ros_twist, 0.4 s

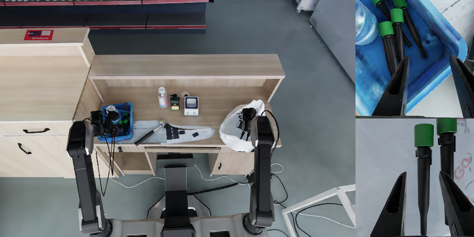R 532 -441 45, 46 -26 -85, -50 -87 0, 34. L 508 330 133, 53 -36 -77, -58 -82 -2, 44. Camera -114 -12 1153, 55 0 -83, -3 -100 -2

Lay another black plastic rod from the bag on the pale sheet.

right_twist: {linear: {x: 0.007, y: -0.003, z: -0.047}, angular: {x: 0.00, y: 0.01, z: -0.01}}
right_gripper: {position: 0.030}
left_twist: {linear: {x: 0.017, y: -0.242, z: -0.025}, angular: {x: 0.11, y: 0.13, z: -0.54}}
left_gripper: {position: 0.045}
